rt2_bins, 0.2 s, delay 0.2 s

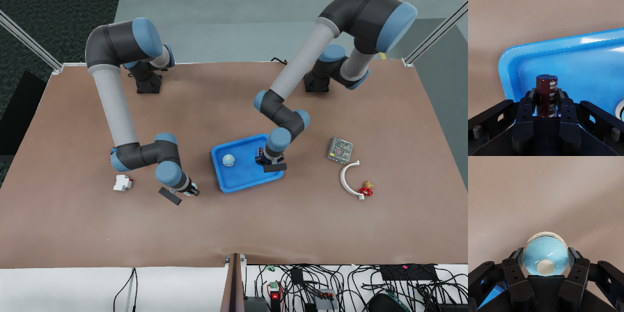R 681 -192 85, 0 -1 -100, -53 -85 1, 62. L 555 181 82, 0 0 -100, 12 -99 -1, 28. Camera 828 35 938, -34 -2 -94, -1 100 -2

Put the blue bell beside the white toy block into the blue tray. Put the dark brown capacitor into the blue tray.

0 107 174 126 128 128 131 191 128 128 128 128 128 128 254
